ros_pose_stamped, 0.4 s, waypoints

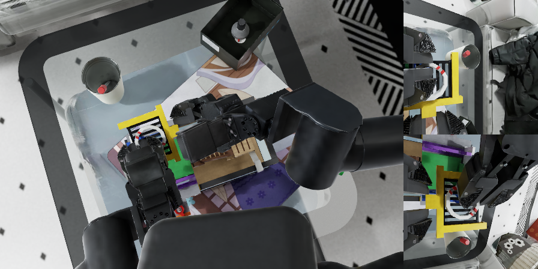R 343 -18 247, 28 52 -81, 94 2 34, 22. L 334 69 256, 76 4 -64, 4 -100 -2, 7. Camera 130 16 1174, 20 -7 -98, -33 -94 0
right_pose: {position: {x: 0.3428, y: -0.0177, z: 0.2472}, orientation: {x: -0.631, y: -0.711, z: -0.302, w: 0.073}}
right_gripper: {position: 0.0216}
left_pose: {position: {x: 0.3341, y: 0.0691, z: 0.2560}, orientation: {x: -0.906, y: -0.014, z: -0.422, w: 0.018}}
left_gripper: {position: 0.0069}

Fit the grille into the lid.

right_pose: {position: {x: 0.3420, y: -0.0167, z: 0.2477}, orientation: {x: -0.630, y: -0.712, z: -0.303, w: 0.074}}
right_gripper: {position: 0.0000}
left_pose: {position: {x: 0.3337, y: 0.0677, z: 0.2561}, orientation: {x: -0.907, y: -0.014, z: -0.421, w: 0.017}}
left_gripper: {position: 0.0200}
